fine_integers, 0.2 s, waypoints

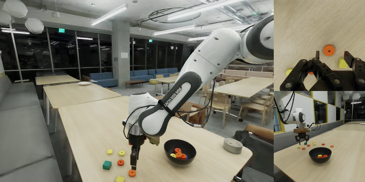R 579 208 64, 1 4 -100, -59 81 2, 59. Camera 200 578 550, 69 -69 -24, -71 -71 1
57874,20762,6422,-9597,29641,510,5867

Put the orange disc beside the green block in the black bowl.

58602,21486,5192,-9766,29859,41,5857
